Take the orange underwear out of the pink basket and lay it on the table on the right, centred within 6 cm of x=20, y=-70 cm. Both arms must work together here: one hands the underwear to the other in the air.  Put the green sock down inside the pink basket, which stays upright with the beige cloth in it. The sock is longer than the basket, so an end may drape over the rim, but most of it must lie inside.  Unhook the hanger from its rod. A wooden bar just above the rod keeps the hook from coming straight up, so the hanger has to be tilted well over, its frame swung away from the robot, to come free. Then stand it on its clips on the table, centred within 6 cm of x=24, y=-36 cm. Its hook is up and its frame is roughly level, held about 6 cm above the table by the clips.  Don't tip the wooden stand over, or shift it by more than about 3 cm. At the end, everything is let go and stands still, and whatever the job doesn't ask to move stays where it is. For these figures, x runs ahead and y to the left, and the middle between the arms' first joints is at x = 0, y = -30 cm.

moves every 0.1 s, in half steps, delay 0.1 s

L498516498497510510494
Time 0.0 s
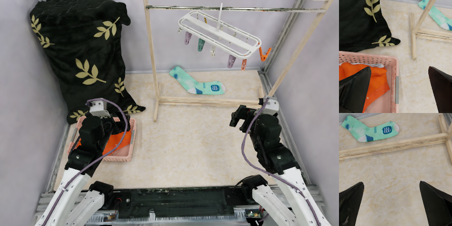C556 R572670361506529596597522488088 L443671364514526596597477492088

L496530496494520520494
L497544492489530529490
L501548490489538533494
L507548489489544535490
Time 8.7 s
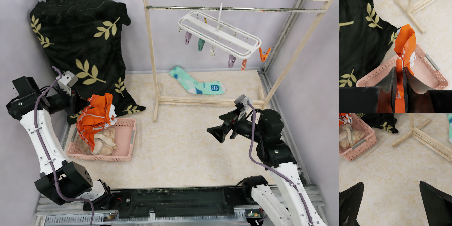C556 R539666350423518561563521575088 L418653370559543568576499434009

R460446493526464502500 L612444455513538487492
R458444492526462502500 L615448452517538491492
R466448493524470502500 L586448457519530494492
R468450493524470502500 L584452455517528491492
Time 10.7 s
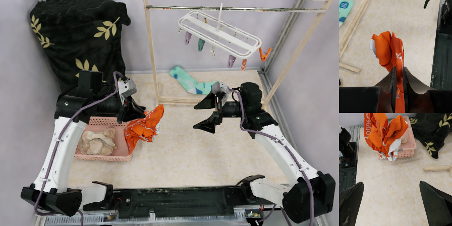C556 R519658352401511509510508599088 L476646348591539516520494402009

R487478487508484503500 L527476492513508493492
R489478487508486503500 L523476494513508493492
R489480487506486503500 L521476494511508493492
R489480487506486503500 L523478494511508493492
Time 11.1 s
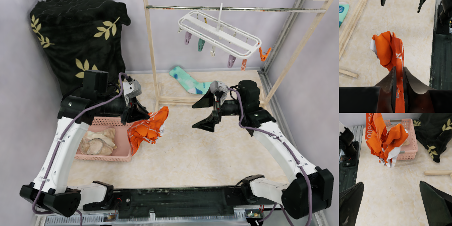C556 R518658352401510505505506600088 L479646347591539514517495402009

R489478489506486503500 L523478494511508493492
R493480489506488503500 L518476498511506493492
R495480490506490501500 L512476499511504493492
R497482488504492500500 L506478503511502493492
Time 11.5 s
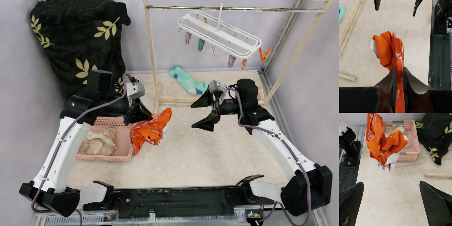C556 R517657352401510502503505600088 L481646346591539511515494401009

R497482490504494500500 L506476501511502493492
R497484488502494502500 L506476501513504493492
R497486490502494502500 L506476501513504493492
R499490492 L504478498511504493492
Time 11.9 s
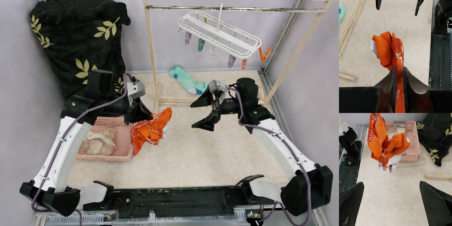C556 R517656351400510500501504600088 L482646347592538512515495401009

R498492496 L504480496509504493492
R500496498 L503482492506504495492
L501486490504504494492
L501490490
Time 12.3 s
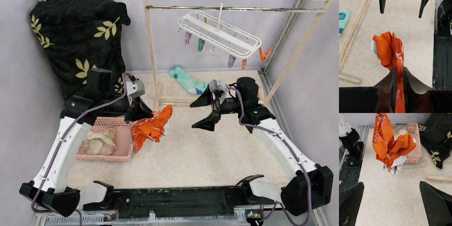C556 R517655350400509499499504600088 L482644347592536513515499401009

L501494492
hold
L500504500
L500506502
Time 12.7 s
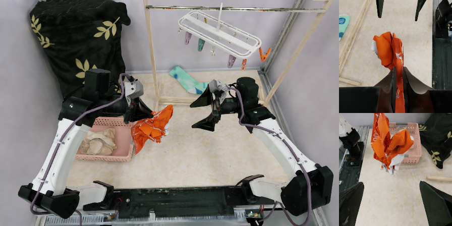C556 R517655350400509499499504600088 L482642346593534512513500401009

L500506502
L500506502
L500506502
L500504502
L500504502
hold
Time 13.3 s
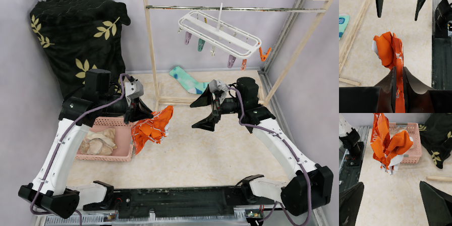C556 R517655350400509499499504600088 L482643346593535512513499401009

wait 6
R470502499
R440504499
R436504502
R429506512
R430508522498510500500
